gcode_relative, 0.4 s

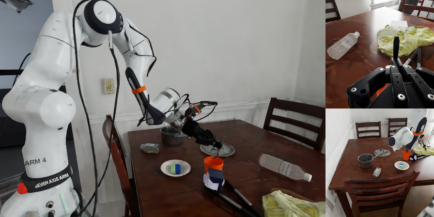R 544 -286 162, 16 -91 -39, -98 -19 4, 6. Camera -110 -617 494, 69 69 -23, 70 -71 -3

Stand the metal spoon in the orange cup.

G91 G1 X-2.5 Y6.6 Z-33.4 A0.1 B-0.1 C-0.2 S0.0
